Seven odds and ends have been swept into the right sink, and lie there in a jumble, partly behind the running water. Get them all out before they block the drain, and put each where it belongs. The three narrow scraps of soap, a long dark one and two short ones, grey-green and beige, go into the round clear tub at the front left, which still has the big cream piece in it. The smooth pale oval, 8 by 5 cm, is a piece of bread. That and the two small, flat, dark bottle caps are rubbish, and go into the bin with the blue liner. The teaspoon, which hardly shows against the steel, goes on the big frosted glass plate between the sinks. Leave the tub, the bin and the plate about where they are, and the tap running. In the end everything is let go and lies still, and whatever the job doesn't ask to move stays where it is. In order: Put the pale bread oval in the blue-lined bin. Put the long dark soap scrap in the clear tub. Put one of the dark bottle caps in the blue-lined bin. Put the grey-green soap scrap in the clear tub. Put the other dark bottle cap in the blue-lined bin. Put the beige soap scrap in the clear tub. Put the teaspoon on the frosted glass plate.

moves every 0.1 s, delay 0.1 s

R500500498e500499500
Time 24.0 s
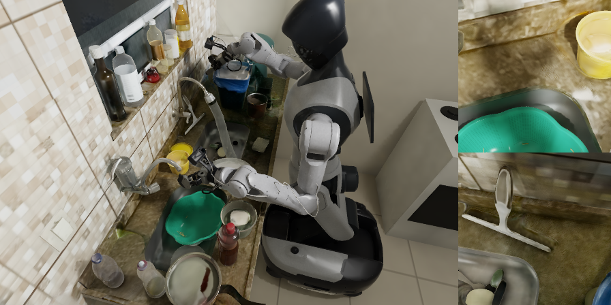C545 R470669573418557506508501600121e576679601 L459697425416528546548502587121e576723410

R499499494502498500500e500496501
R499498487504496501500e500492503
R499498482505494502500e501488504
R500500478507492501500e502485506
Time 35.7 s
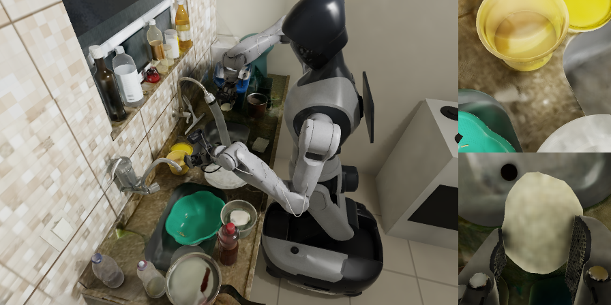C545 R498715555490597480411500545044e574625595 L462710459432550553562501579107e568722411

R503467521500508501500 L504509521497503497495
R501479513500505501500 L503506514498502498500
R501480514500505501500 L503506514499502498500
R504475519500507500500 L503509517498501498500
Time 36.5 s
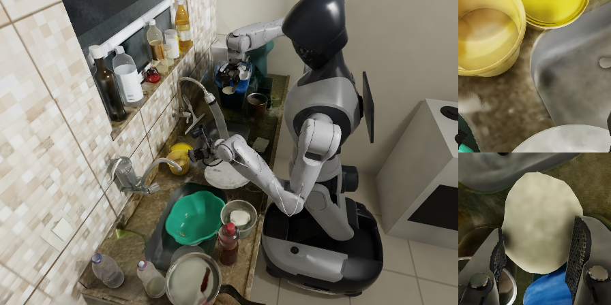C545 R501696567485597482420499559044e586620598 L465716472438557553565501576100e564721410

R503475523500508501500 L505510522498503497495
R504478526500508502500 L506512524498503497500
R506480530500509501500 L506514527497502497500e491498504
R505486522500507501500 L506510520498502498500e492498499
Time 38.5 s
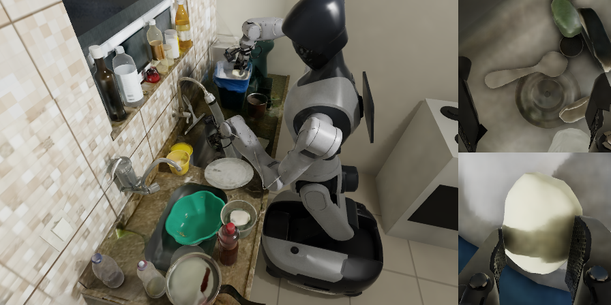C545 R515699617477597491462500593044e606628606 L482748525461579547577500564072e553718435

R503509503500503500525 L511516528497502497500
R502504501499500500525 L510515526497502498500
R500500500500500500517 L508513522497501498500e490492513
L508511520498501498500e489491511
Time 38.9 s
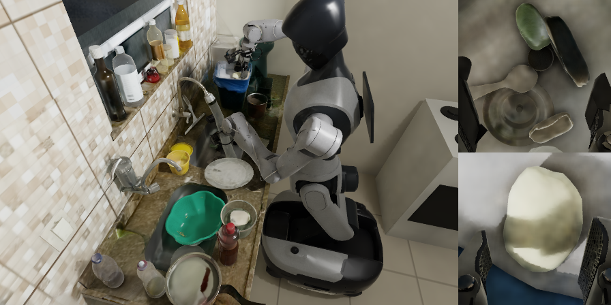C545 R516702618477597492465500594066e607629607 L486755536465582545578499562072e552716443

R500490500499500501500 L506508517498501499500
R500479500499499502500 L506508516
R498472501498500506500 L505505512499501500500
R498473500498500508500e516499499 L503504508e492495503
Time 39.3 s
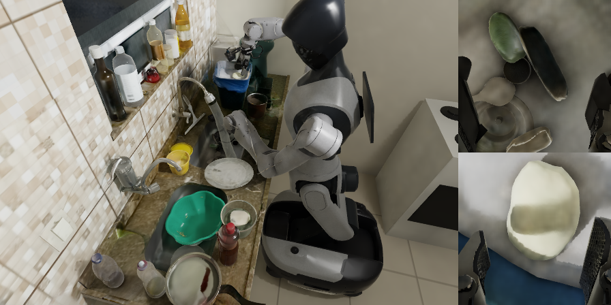C545 R516697618476597490465500594067e608628607 L488759542467584543579499561072e549713447

R499478500497500508500e515500499 L501502506e490495500
R500482500498500506500 L500502503499501500500
R500490500499500504500
R500492499499500504500 L500501502
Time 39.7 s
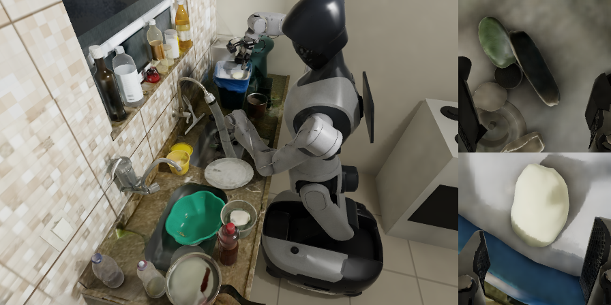C545 R516689618467593488465500594067e613629606 L489760544468584543579499561072e547712448

R500493500498500505500 L502501503
R499491500498500505500 L502501504e492496499
R500492500498500505500e508503500 L501501503499500500500e490495499
R500493499498500505500 L498501501
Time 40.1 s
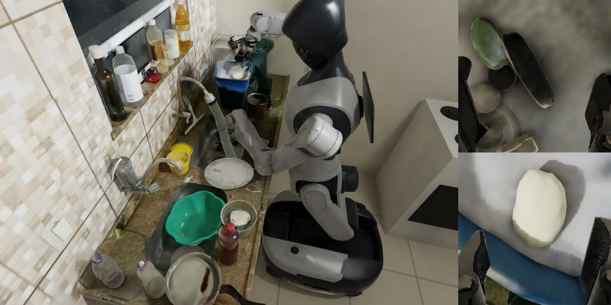C545 R515686618461591486465500594067e616631607 L490760545469585543580499561072e546711448

R500493500498500505500 L500501501
R500493500498500504500 L501501502
R500496499 L501500502
hold
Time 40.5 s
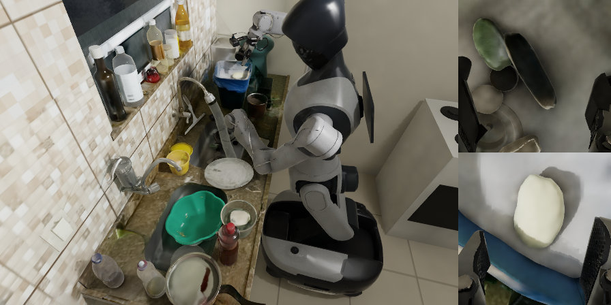C545 R515683618455588484465500594067e619633607 L490761545468585542580500561072e545710448

hold
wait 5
L503511496498497498494
L506521492497495497494
L507526492496495497500
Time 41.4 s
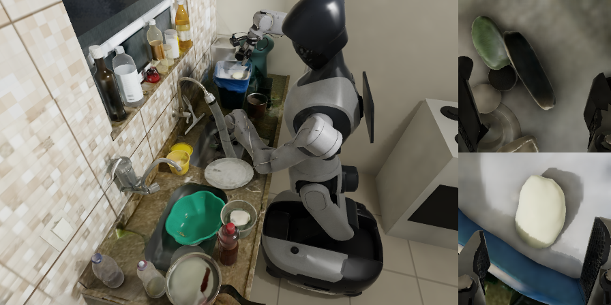C545 R515683618455588483465500594067e619633607 L490763545468586540578500563069e545710449

L506525493496495497500
L504521496497495497500
L502519497497495497500e496495505
L501516498498497498500e494495504
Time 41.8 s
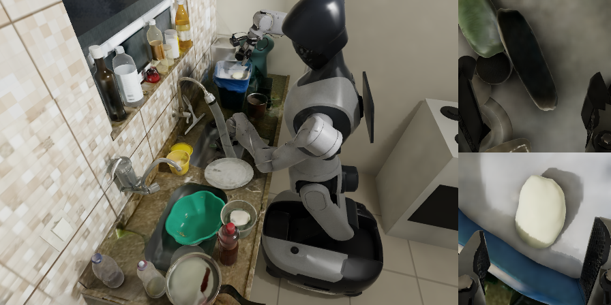C545 R515683618455588483465500594067e619633607 L492772543469589534573499569067e547710451

L499513499
L500512499
L501511500
L501506500499500499460
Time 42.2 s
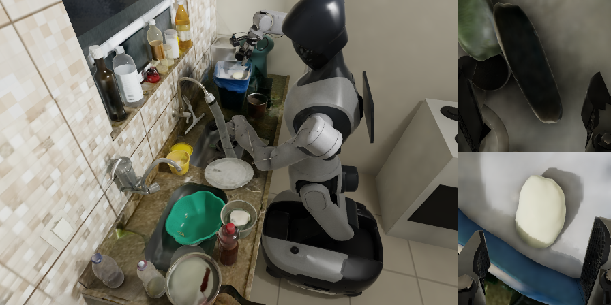C545 R515683618455588483465500594067e619633607 L492777543469590532572500570067e546709452

L501502499499500499460
L501501499500500500460
L501501499500500500465
L500502499500500500476
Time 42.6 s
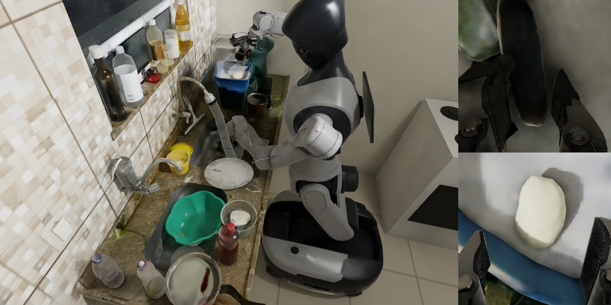C545 R515683618455588483465500594067e619633607 L492778543469590532572500570023e546709453

L500502498499500500479
L500501498499500500479
L500501498500500500479
L500489499
L500477500
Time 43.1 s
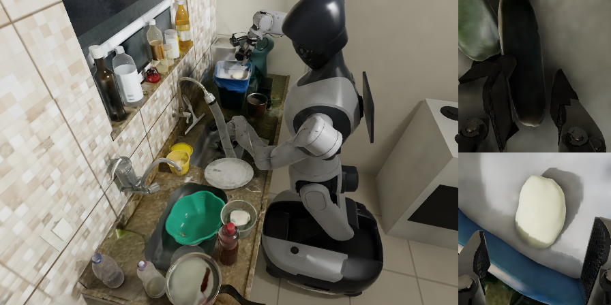C545 R515683618455588483465500594067e619633607 L492778542470590531572500570022e545709452

L496459507504505503490e486497488
L493449510506508505490e482496485
L493466506504506504490
L497486504502502502490
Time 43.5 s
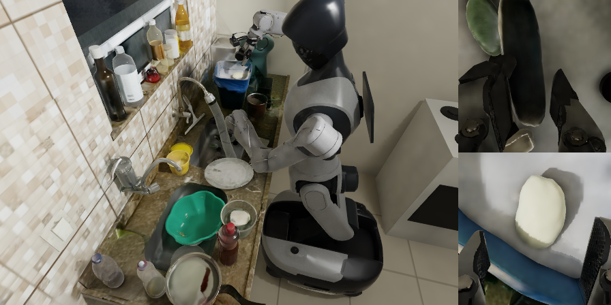C545 R515683618455588483465500594067e619633607 L491764544469588537576499565022e542709448

hold
hold
L500498501
L500498501
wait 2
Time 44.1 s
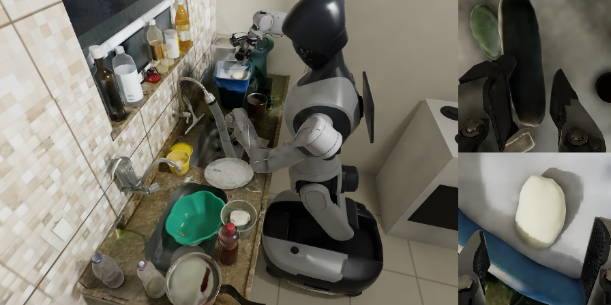C545 R515683618455588483465500594067e619633607 L491762544469587538576499565022e541709447

hold
L497488492502501500490
L494476484503502500490
L493477484503501500490
L494480481503501500490
L495480476503501500490
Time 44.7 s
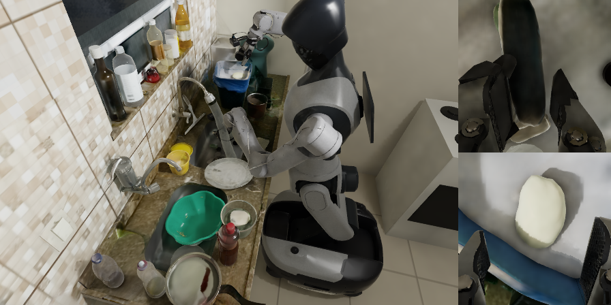C545 R515683618455588483465500594067e619633607 L489754539469586541578498563022e539710441

L493483478
L494483478502501500490
Re499494498 L494481474503502499490
Re499494498 L494486478e491497476
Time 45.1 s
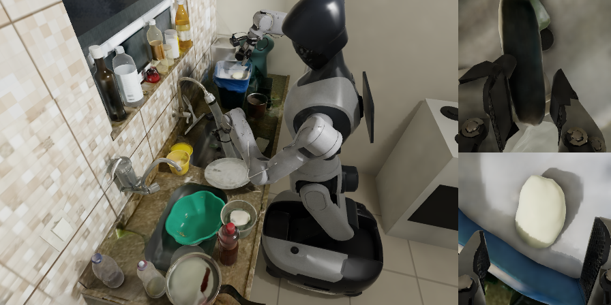C545 R515683618455588483465500594067e619633607 L487747530470584544579496562022e538711432

L495487478e491495475
L494483474501501501490
L494486479
L495487478502500500490
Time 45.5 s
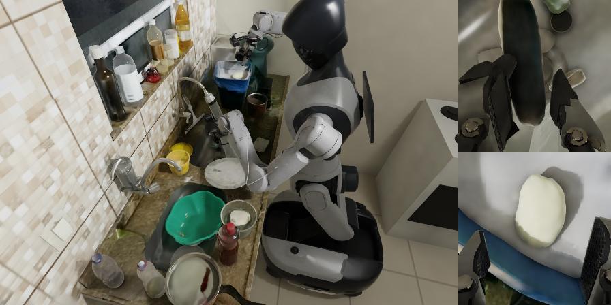C545 R516683618456588483465500594067e619632607 L484741520470584546579495561022e535710422

L497485473
L495488477e491490475
L497488478501500499490e490488474
L496485473
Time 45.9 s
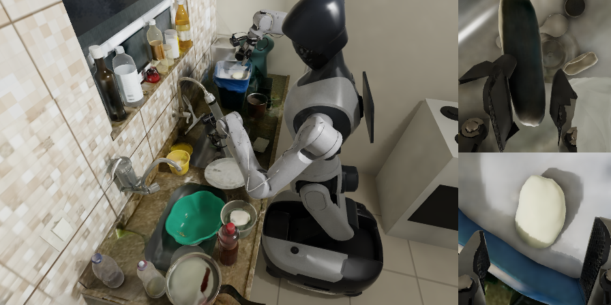C545 R515683618455588483465500594067e619632607 L484737511471583548579492561022e534708413

L495488479
L497488478
L500487472501501499490e497485468
L497489478e494483471
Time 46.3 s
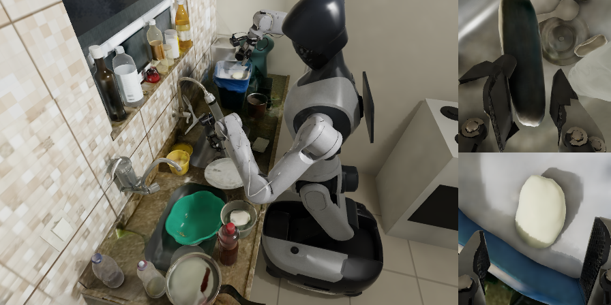C545 R515683618455588483465500594067e619632607 L483732502472583548579491560022e533705405

R497500487501498498500 L496489477
R495501473503496497500 L500487473
R496500478503497498500 L498491478
R496501477502497497500 L500493477e500483475
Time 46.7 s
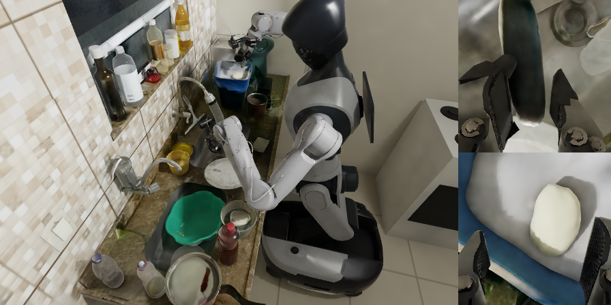C545 R514683612458589484463499593067e618629606 L482727492472583549579491561022e533699393

R494501471503496497500 L502490471500500498490e502478468
R493501465504495496500 L499488463
R494502464504495496500 L500488465
R494503464504494496500 L502492465499499499490
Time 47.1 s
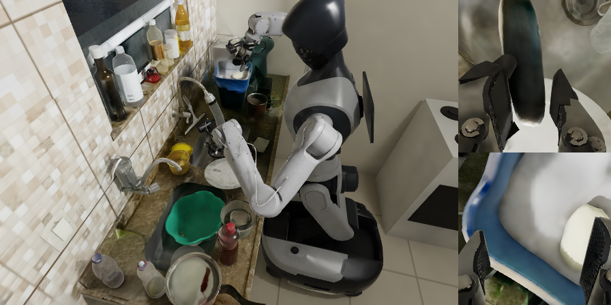C545 R512683600462591485458498591067e614624604 L483723480473583548579490561022e535692382

R495504464504494496500 L502492464e512475469
R495505465504495496496 L503493464499499499490e513471468
R495506465504495496500 L502493463498499499490
R494510465504494495500 L503494464
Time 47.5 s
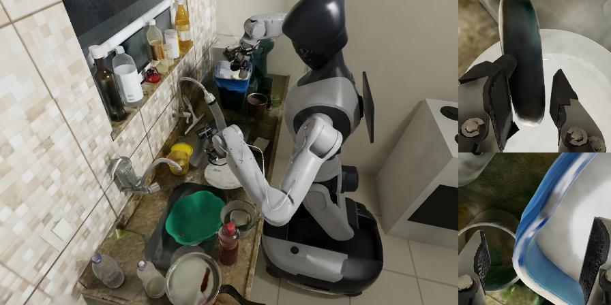C545 R510685586468594487452495587065e608617600 L484720466474584547578489562021e541683370

R494512466504494495500 L503494464498499499490
R496517468504495495500 L504495464497498499490
R496521470504495495500 L505495465498498499490
R497526474504494495500 L506495464498499499490
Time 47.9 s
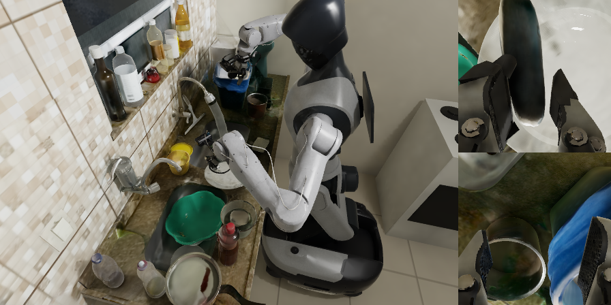C545 R508690573475596490445494584064e599611595 L486718452475586545577490563021e548672361

R498529477504494495500 L506496463497498499490
R499532480503495495500 L506497464497498499490
R499533482503495496500 L508498464497498498490
R499535484503495496495 L509498463496498498490
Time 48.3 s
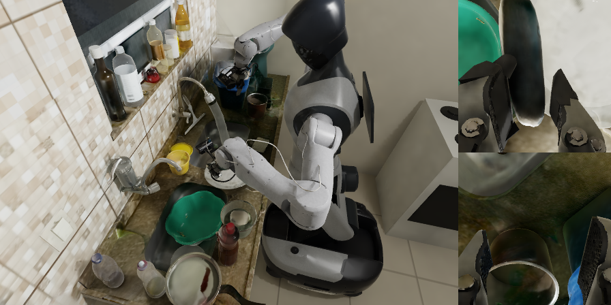C545 R507701565481598493439494579064e589610591 L488716438475587543576490565021e557650355

R499535485503495495495 L510499462496498499490
R500535486502495495495e472512496 L510499463497497499490
R499535488502496496500e473514496 L510498463497496499490
R500536488502496496500 L511498465498497500490
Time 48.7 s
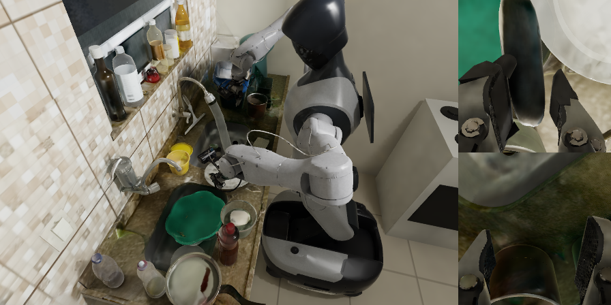C545 R506715559487599495434495575059e578613588 L493715424476589538573491567021e565626357

R500536488502496496500 L512498466498497500490
R500536489502496496500 L513499466498496500490
R500536489502496496500 L513500467498496501490
R500536489502496496500 L515502467498496501490
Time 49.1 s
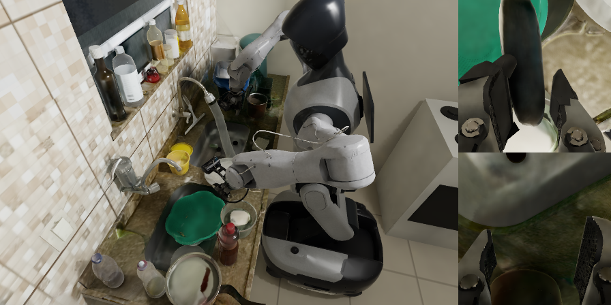C545 R506729555492600497430496571058e568618585 L498715411474590535571493571021e574615361

R500536489502495496500 L515503468499496501490
R500536490502495496500 L515506469499496501490
R501537490502496497500 L515508470499496501490
R501535490502496497500 L514511474499496501490
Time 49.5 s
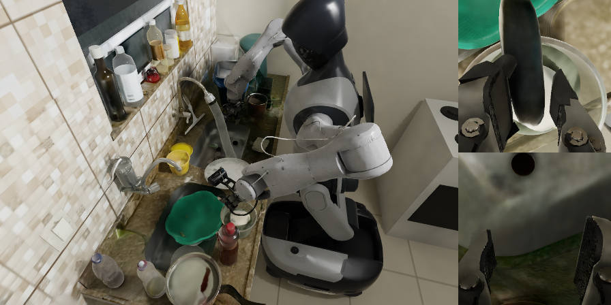C545 R506742552497600500425498566058e558625581 L504717398471590532567496574021e581610365

R502533490502496497500 L512512478499496501490
R500528491502497497500 L510512483499496502490
R500525493502497497500 L507512486499496502490
R500521494501498498500e490518495 L506513491499497501490
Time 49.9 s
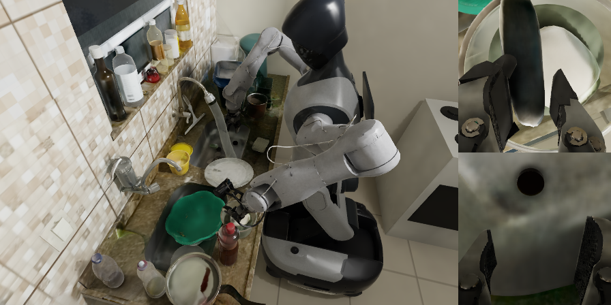C545 R506754549501600503422499563058e550632576 L508722390467590528563499577021e584609366

R501518494501498499500e492516497 L504513493500498501490
R501515495500498499500 L502508498501499500525
R500513495 L500503499500499500525
R500511496501499499500 L499500500500500500521
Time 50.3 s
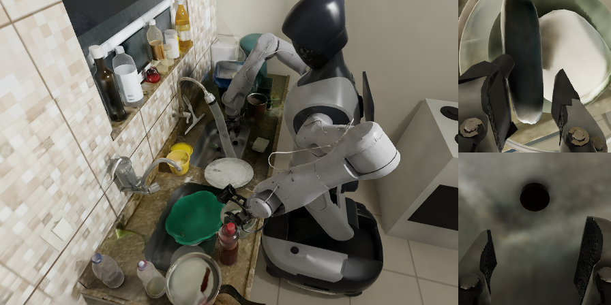C545 R507761547502600504421500561058e547638574 L510725387466590527561500579032e584610365

R500510496 L500500501500500500505
R500506498 L500491501
R499502499 L500481501
L499474500501500501500
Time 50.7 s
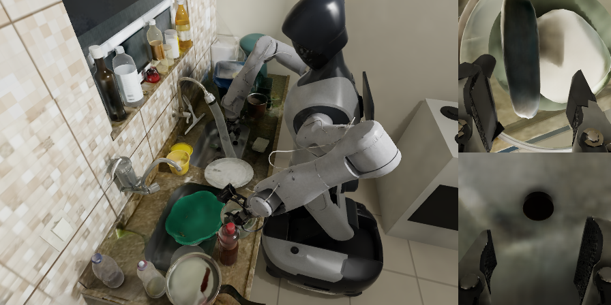C545 R507764546504600505420500560058e546640573 L510723387466590527561500579045e585609366

L498474499
L498477499500500502500
L498484500
L500488500501500502500
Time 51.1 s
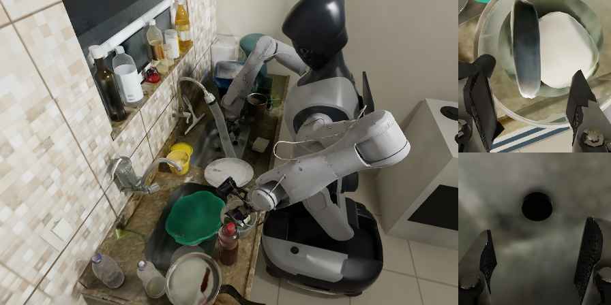C545 R507764546503600505420500560058e546640573 L510714387465589527561500579045e590605370

L500489500
L499489500e504493507
L499490501501500501500e502494507
L500492501
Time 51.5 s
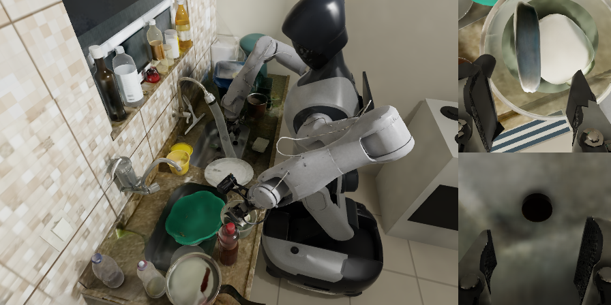C545 R506764546503600504420500560058e546640573 L510710387463589528561500579045e593604372

L500492500
L499492501501500501500
L499493500
L499496500
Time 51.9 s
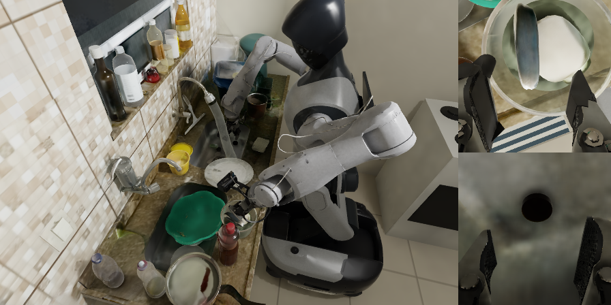C545 R506764546503600505420500560058e546640573 L510707387463588529561500579045e594602374

L499498500
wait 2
R506510507501500498500
R511520514503500497500
R513525516504500496500
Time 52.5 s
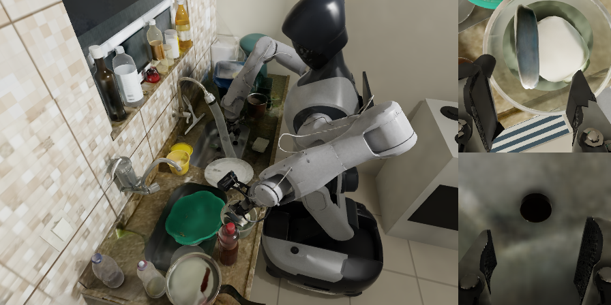C545 R507766547504600506420500560058e545642572 L510707387462588529561500579045e595602374

R511524513504500497500
R507521508504500497500
R505520505504500497500
R503517503502500498500
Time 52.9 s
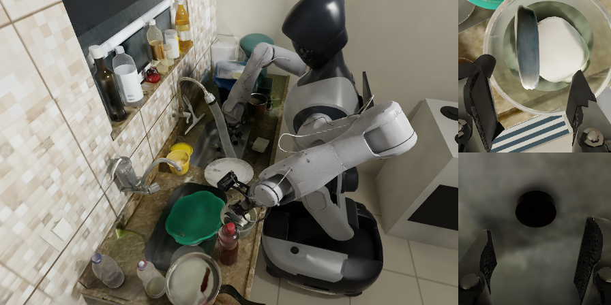C545 R511775552508599511420500560058e543648571 L510707387462588529561500579045e595602374

R503516502501500498500
R502514501
R501512500
R501507501500500500460
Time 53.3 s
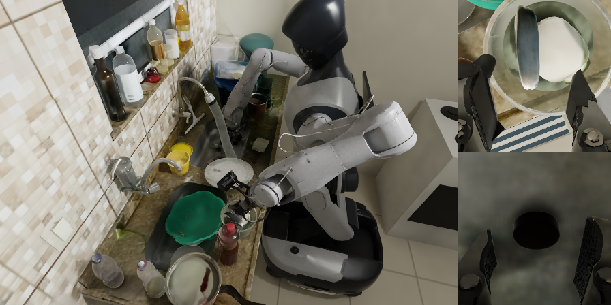C545 R511781552510599513420500560058e542652569 L510707387462588529561500579045e595602374

R501503501500500500460
R501501501500500500460
R501499502501500500470
R501499502500500500470
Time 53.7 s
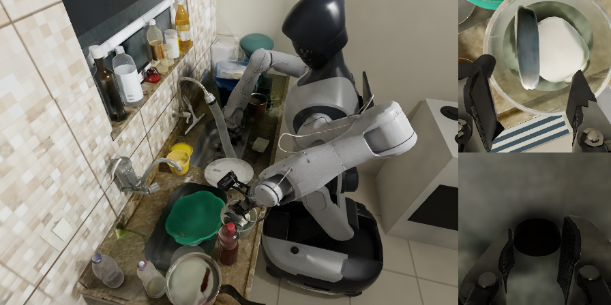C545 R511781552510599513420500560031e542653568 L510707387462588529561500579045e595602374

R501499501500500500470
R499487501
R499475501
R494460498497500503490
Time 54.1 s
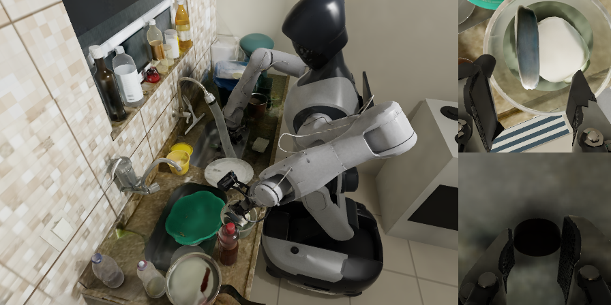C545 R512778552510599513420500560031e542651569 L510707387462588529561500579045e595602374

R491451495494500505490
R492467497495500504490
R495487500
hold
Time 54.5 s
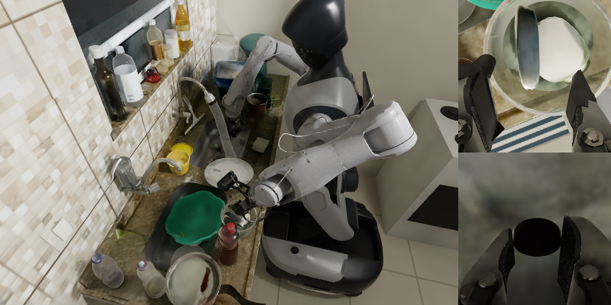C545 R509765551506599508420500560031e546640573 L510707387462588529561500579045e594602374

hold
hold
R499485500499502500490 L494503509501501500500
R498470499499503501490 L488506518502503500500
R495468499499502502490 L489507520503504499500
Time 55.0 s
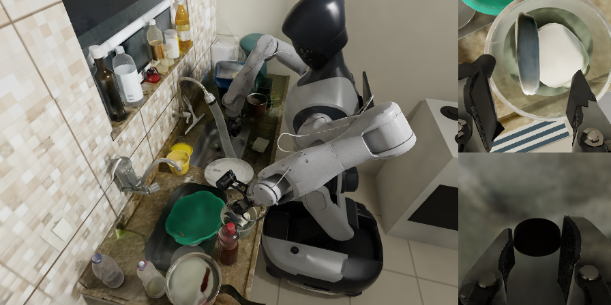C545 R509762551506600507421501561031e547638574 L508707389462587531562499579045e593603373

R495468502499503503490 L490507518502503499500
R496465504499504502490 L490507517502502499500
R494461505499504503490 L490507520502503499500
R495475503499502502490 L494505512
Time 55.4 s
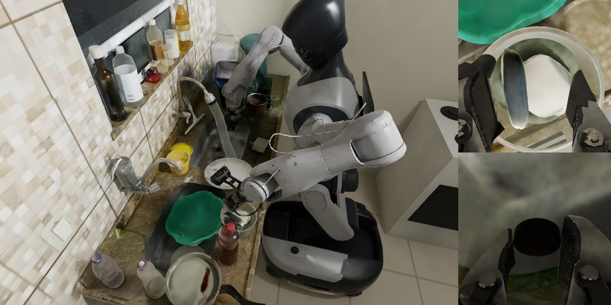C545 R508748551504600506423499564031e552629577 L503709397464586535565496576045e588606369

R496476505499502502490 L494505513502502500500
R497470507499503501490 L492507516502502500500
R493462509499504503490 L491508520502503499500
R494475505499503502490 L495505513
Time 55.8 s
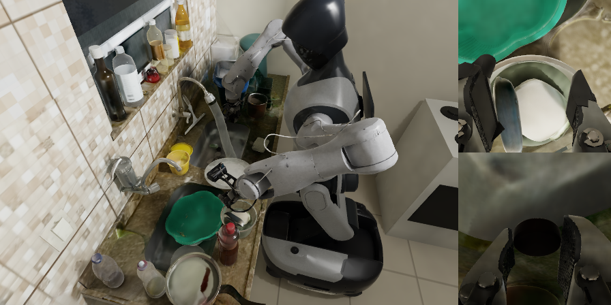C545 R506737554502600505426498567031e558623580 L500711403464585538567495574045e583609366

R496476506499503502490 L494505513501502500500
R497471509499503502490 L492506516501502500500
R494463511499504503490 L492507521502502499500
R496476507499503502490 L495505513
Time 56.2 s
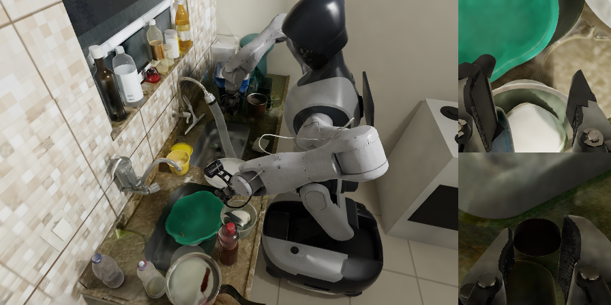C545 R505726557500600504429497570031e564618582 L496712409465585541569493572045e578612363

R495476508499503502490e513496509 L496505514501502500505
R496471511499504502490 L494506517501502500505
R493464513498504503490 L493506522502503500500
R495476508499502502490 L496504514
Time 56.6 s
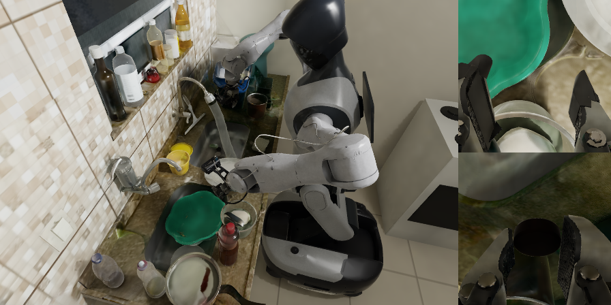C545 R504716561498600502432497573031e570616585 L493714415466584543570492571049e574616361

R495477510499503503490 L496504513
R497472513499504503490 L495506517501501499500
R495465518498505503490 L495506523502503499500
R496478512499503502490 L497505514
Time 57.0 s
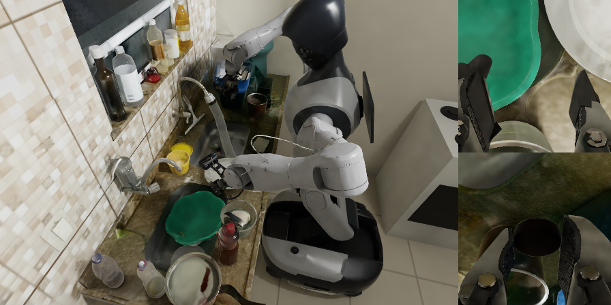C545 R502705565495600501435496576031e575613587 L491715422467583545572491569049e570622358

R496480515499504502490 L496504515
R498476519499504502490 L495505518501501501500
R495470523498505504490 L495505524502502501500
R496473526498506504490 L496506526501502500500
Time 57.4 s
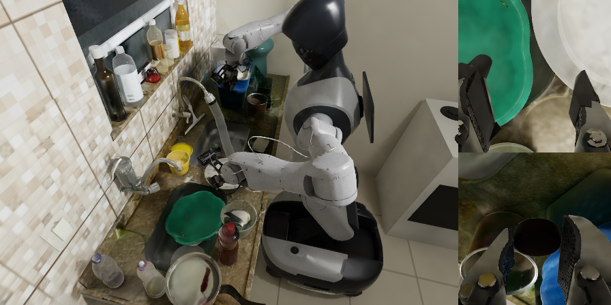C545 R501695571492600500439495579031e580612589 L489717428467582547573491568049e565629356

R497476531498506503490 L496506530502503500500
R498484523498504502490 L497504523
R498489525498505502490 L497505525502501501500
R499491530498505502490e508499502 L495506530
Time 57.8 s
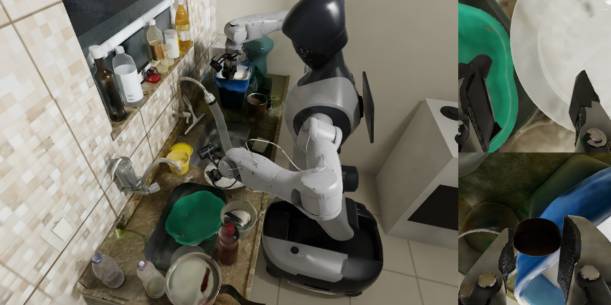C545 R499687581488599498444495583031e584612592 L487718438467581549575490566049e560643355

R499494537497506503490e508500503 L497505538502502501505
R499496537498506503490 L497503539502502501505
R500502536497507502490 L496503538502502501500
R499507535497507502490 L497503538
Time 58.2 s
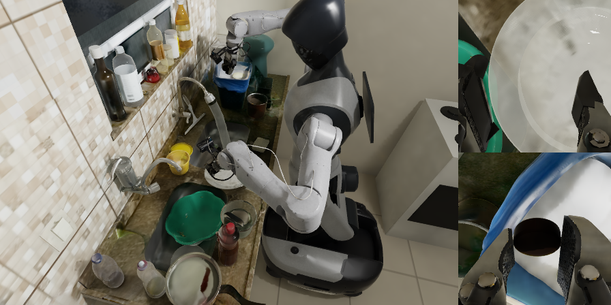C545 R499685594484599495451496587031e587613594 L485721451467580550576492564053e553664357

R499516532497507502490 L497504537501501501500
R499521528497507502490 L498504538
R499525520497506502490 L499505538500502501500
R498526513498505501490 L499505537e480532531
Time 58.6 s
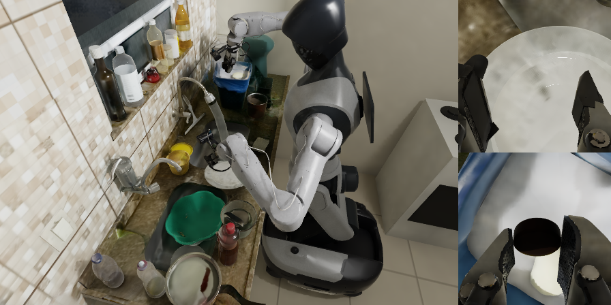C545 R498690606480598493459498591031e587618597 L483723465466579550577493564054e545680366

R499524507498504500490 L498506537e481529532
R499522504498503500490 L499507537499501500500
R499519503499503501490 L500508536498501500505
R500517501499503500490 L500508537499501500505
